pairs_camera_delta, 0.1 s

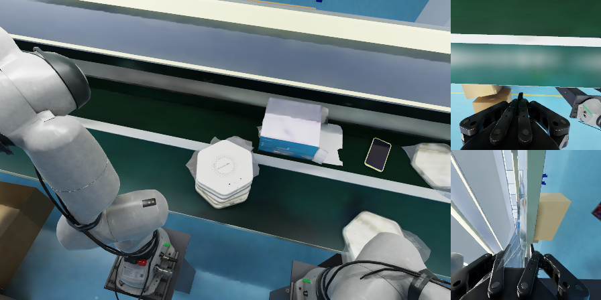R 564 473 869, -37 -80 47, 0 51 86, 50. L -718 -136 893, -3 65 76, 98 17 -11, 0. Camera 1003, 0 -51 -86

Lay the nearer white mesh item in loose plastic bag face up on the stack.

R: position x=-1 y=-2 z=+2 rotation rx=+0.0 ry=+0.1 rz=+0.0 grip=+1 | L: position x=+0 y=+0 z=+0
